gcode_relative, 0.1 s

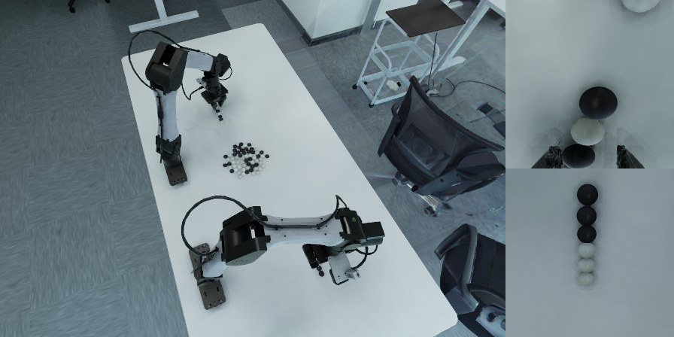R 359 -322 123, -1 0 -100, -100 0 1, 93. L 257 446 23, 1 1 -100, 96 27 1, 29. Camera 88 -423 994, 18 46 -87, 93 -37 0

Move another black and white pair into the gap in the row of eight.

T1 G91 G1 X0.0 Y0.0 Z0.0 A0.0 B0.0 C0.0 S94.0
T2 G91 G1 X-0.1 Y-0.3 Z-1.3 A-0.1 B0.2 C0.0 S30.5
